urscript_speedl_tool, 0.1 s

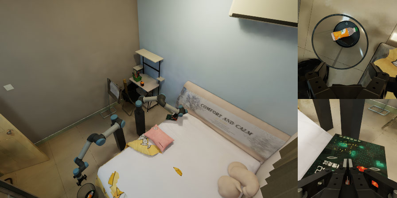R 428 2000 1692, -79 61 6, 8 1 100, 1. L -937 2157 640, 6 99 -16, 50 11 86, 76. Camera 2666, -1 67 74, 100 1 0

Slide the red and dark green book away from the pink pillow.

speedl(in_tool([0.026, 0.000, -0.023, 0.01, -0.03, 0.00]), a=5) # right
rq_move(254) # right
speedl(in_tool([0.000, 0.000, 0.000, 0.00, 0.00, 0.00]), a=5) # left
rq_move(26) # left
